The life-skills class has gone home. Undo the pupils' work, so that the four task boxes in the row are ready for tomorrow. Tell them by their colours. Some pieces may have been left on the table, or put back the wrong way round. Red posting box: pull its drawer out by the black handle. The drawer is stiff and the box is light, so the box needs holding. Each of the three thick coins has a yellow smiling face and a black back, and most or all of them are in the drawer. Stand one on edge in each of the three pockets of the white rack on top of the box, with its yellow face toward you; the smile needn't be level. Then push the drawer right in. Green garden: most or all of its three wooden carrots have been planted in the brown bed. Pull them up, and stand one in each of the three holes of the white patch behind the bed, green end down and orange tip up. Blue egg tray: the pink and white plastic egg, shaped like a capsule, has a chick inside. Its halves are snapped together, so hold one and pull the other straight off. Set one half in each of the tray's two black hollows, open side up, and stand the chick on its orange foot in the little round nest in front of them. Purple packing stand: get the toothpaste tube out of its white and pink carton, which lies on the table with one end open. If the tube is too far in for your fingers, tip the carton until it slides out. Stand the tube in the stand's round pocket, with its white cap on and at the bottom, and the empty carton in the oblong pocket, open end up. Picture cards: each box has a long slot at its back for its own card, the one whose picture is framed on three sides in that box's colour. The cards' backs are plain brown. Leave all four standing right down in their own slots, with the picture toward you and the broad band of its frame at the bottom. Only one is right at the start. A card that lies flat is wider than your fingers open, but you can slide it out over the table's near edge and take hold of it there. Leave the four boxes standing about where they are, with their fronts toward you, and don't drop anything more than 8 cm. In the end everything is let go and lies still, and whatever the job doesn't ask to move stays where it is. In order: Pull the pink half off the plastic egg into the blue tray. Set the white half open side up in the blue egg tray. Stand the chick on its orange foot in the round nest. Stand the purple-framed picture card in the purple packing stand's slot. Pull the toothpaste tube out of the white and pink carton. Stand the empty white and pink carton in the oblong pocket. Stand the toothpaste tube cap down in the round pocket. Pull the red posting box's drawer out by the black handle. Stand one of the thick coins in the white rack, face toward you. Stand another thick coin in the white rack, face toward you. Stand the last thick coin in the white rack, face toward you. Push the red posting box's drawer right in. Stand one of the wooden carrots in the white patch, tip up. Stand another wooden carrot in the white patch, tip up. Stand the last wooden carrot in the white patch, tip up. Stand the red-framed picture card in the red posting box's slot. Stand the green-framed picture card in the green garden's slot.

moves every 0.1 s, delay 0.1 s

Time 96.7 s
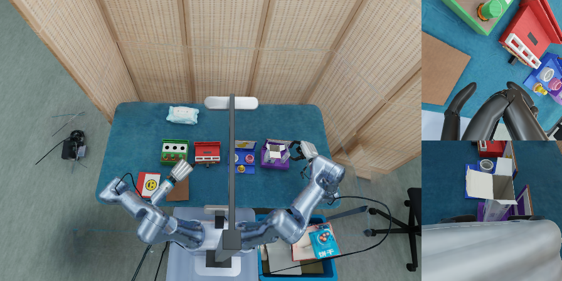C562 R603781384428566520511483598042e606699328 L469806369538590521571458557044e406735321

R475484493503493491500 L513506505505506508495
R467480493503492491500 L516508505505508508500
R481486497502496495500 L510505504503505504500
R479493497502496496494 L510505504504505505500
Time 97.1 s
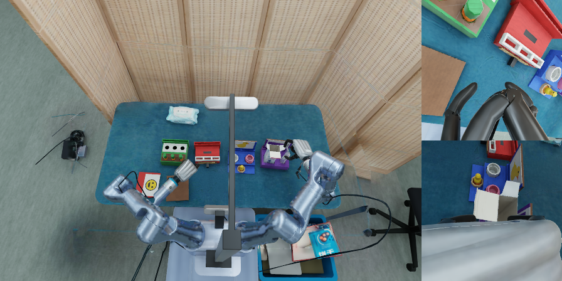C562 R593774382434573516500479598042e602692329 L473808371530592524579461548040e409737324

R472497495503494492494 L512506505505506508500
R462495494504492492500 L516508505505507508500
R477497497502495495500 L510505503503504505500
R477502499502496496500 L509505503503504505496
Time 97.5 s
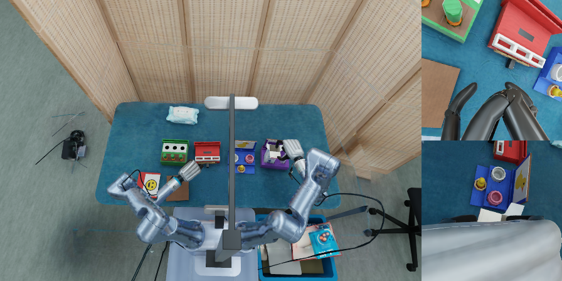C562 R581773380441580514488475596039e598691331 L478811373523593529586467538040e412738327

R471508499504494493500e493509508 L511506505504506507500
R461510498504492494500e491512511 L514508506505507508500
R475506500502495496500 L510506504503505505500
R475508502502495496500 L510506503503505505500
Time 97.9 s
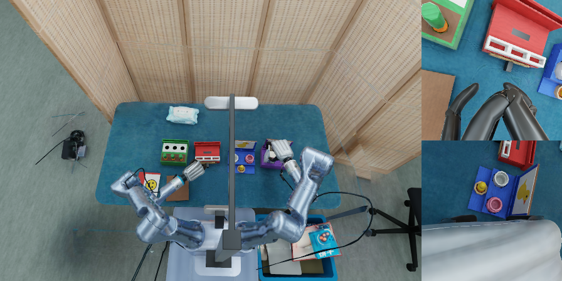C562 R570776380448584513478472593039e594695335 L482813375516593533592473529035e416738329

R472512505503494493500 L512507504504506507500
R463515504502493494500 L515508504505507508500
R476509503502495496500 L510506503503505505500
R476509504502494496495 L509506503503505505500
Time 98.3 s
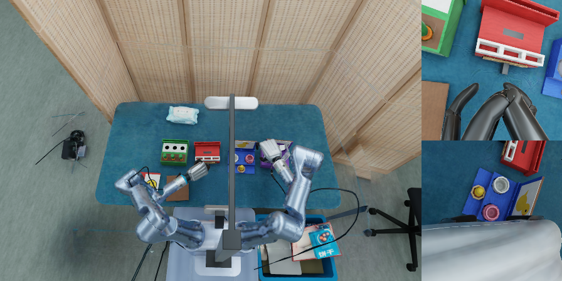C562 R560781381455588512469472591039e588698339 L486815377511592538596480521035e419739331

R472512508502493493495 L512507504504506508500
R464514508502491493500 L515508504505507509500
R476510505501494495500 L510506503503504505500
R477510506501493495500 L509508504503504505494
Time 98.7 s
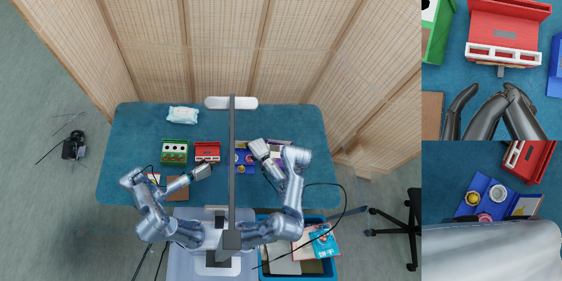C562 R548786384462592510456473586034e579701342 L490818379505590544599489512035e423739334

R473512510501491492500 L511511506504506507494
R466513510501490492500 L514513507505507508500
R478507507501494495500 L509508504503505505500
R479508507500494495500 L505510503501502502500
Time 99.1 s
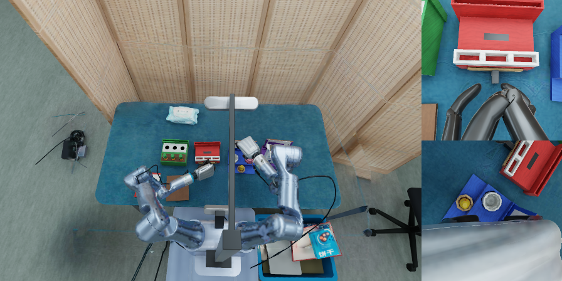C562 R539790388470595508446476580033e572702344 L494822381500587549600497505029e427741335

R474512510500492492500e483497501 L503515505500501502500
R466513510500490492500e479498500 L503518504500501502500
R479508506500494496500 L503511502
R479509507500494495495 L502504500
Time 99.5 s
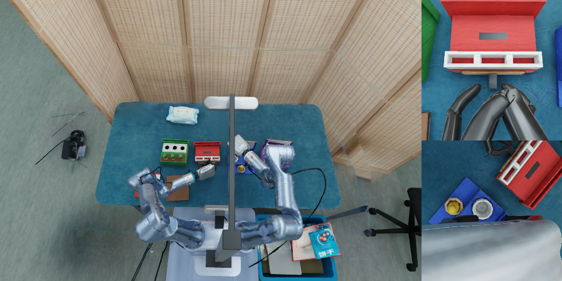C562 R529794391478597506435481574033e565701344 L495827384499587550600500503029e430744335

R474513510499492493495
R467514511499490493500
R478510507500493495500
R478512507500493495500
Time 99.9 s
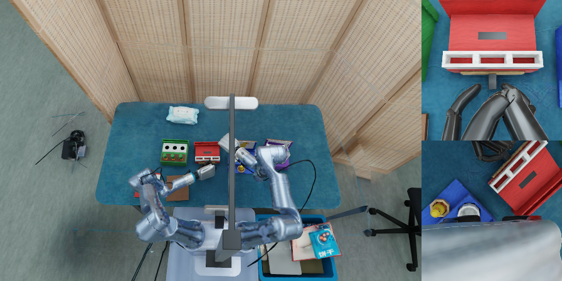C562 R518799395486599503426488566028e557703344 L495827384499587550600500503029e430744335

R474517510500492495500
R469518510500491494500
R480513506499494496500
R480514507500494497494
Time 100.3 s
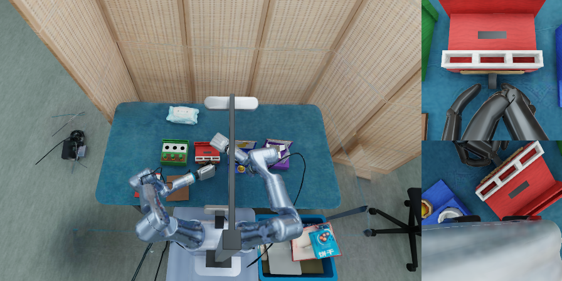C562 R509804399492600501420493559028e551707344 L495827384499587550600500503029e430744335

R477519510500494496494
R472523509499493495500
R480515506500494496500
R486519504501495497500
